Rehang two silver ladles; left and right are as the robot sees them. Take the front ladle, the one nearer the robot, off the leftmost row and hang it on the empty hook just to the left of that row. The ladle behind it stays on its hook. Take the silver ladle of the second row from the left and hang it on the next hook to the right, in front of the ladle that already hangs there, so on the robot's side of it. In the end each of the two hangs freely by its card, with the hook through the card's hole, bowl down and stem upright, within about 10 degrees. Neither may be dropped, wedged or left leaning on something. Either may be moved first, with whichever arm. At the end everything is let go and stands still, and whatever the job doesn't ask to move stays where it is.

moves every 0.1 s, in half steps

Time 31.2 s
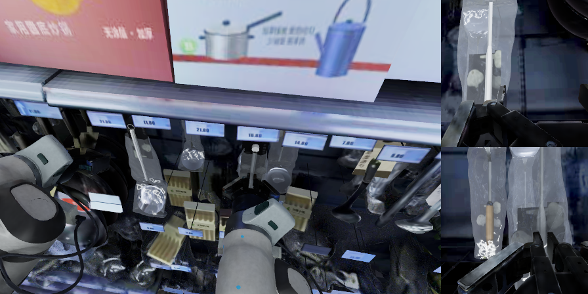C543 R519623361514525596401501514012e511592195 L419616373516553583402499520084e440592208

R498494498
R502494500
R504496501
R504496501
R504496501
R504496501
R504496501
R504496501
R504496501
R501492504
R495490509
R496490515
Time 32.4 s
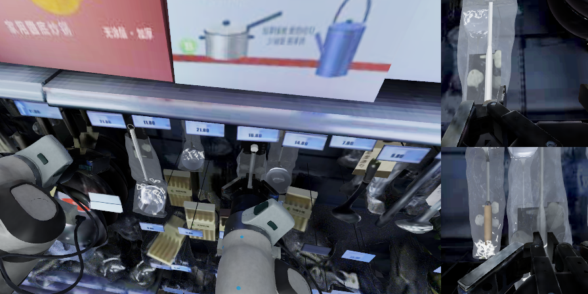C543 R518622361513525596401500514012e511591195 L419616373516553583402499520084e440592208

R497490521
R498492525
R498496525
R494500525
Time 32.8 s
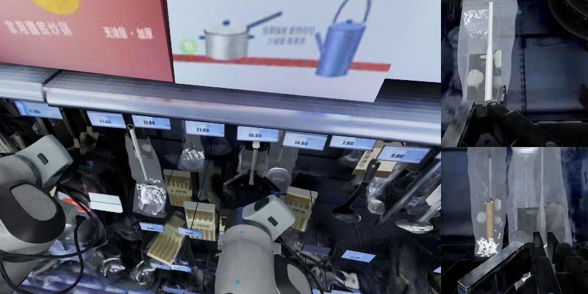C543 R520621363515524596401501515012e509591197 L419616373516553583402499520084e440592208

R492504526
R490508526498498500490
R488512526494496503490
R488516528492496503490
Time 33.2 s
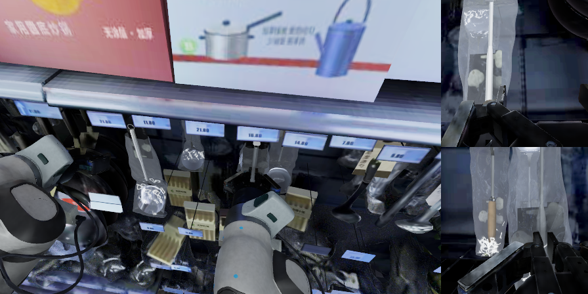C543 R521621365517524596401502517012e507591199 L419616373516553583402499520084e440592208

R488518530491496505490
R491520532489496506490
R491518534489494506490
R493516531489494506490
